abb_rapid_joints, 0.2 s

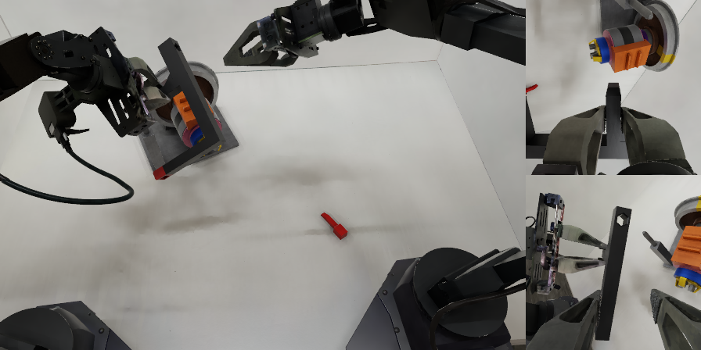R joints 17 -11 28 65 53 -47, 323 -33 362, 23 85 -48, 61 -51 -61, 40. L joints -23 -20 34 -21 38 -115, 331 94 306, 47 -44 -76, 88 31 37, 15. Camera -119 -3 715, 56 -8 -83, -15 -99 -1
T_ROB_R: MoveAbsJ [16.9,-11.2,28.2,65.5,53.4,-47.3], vmax, fine, tool0;
T_ROB_R: g_MoveTo 40.4;
T_ROB_L: MoveAbsJ [-23.5,-19.8,34.4,-20.7,37.7,-114.9], vmax, fine, tool0;
T_ROB_L: g_MoveTo 15.0;

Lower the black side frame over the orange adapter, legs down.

T_ROB_R: MoveAbsJ [16.4,-11.2,29.0,67.0,53.2,-45.6], vmax, fine, tool0;
T_ROB_R: g_MoveTo 39.9;
T_ROB_L: MoveAbsJ [-24.7,-16.4,32.5,-22.7,34.9,-117.1], vmax, fine, tool0;
T_ROB_L: g_MoveTo 0.0;
